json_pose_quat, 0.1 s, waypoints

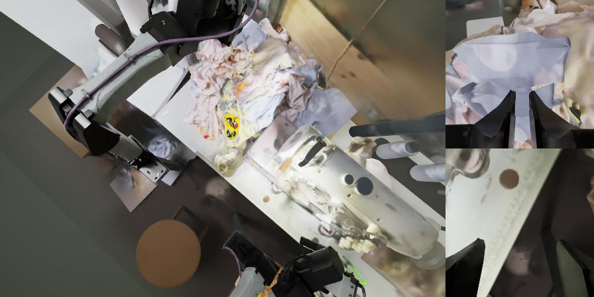R 148 -372 111, 35 -58 -74, -89 -44 -7, 62. L 490 238 287, 88 -10 -46, -12 -99 -1, 11. Camera 150 7 806, 11 8 -99, 65 -76 1
{"right": {"position": [0.148, -0.372, 0.111], "rotation": [0.164, 0.785, -0.502, 0.325], "gripper": 0.062}, "left": {"position": [0.490, 0.238, 0.287], "rotation": [0.027, 0.854, -0.055, 0.517], "gripper": 0.011}}

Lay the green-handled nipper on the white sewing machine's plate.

{"right": {"position": [0.157, -0.415, 0.105], "rotation": [0.147, 0.777, -0.521, 0.321], "gripper": 0.055}, "left": {"position": [0.474, 0.238, 0.259], "rotation": [0.021, 0.862, -0.039, 0.504], "gripper": 0.000}}
